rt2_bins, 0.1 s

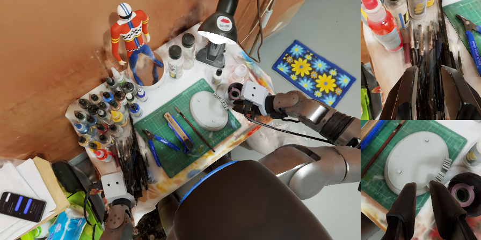R 169 -234 100, 57 42 -71, 58 -82 -2, 15. L 205 145 81, 67 -32 -67, -42 -91 1, 23. Camera 98 25 739, 20 -15 -97, -60 -80 0

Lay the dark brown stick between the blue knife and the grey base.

0 128 128 128 128 128 128 211 128 128 128 128 128 128 180
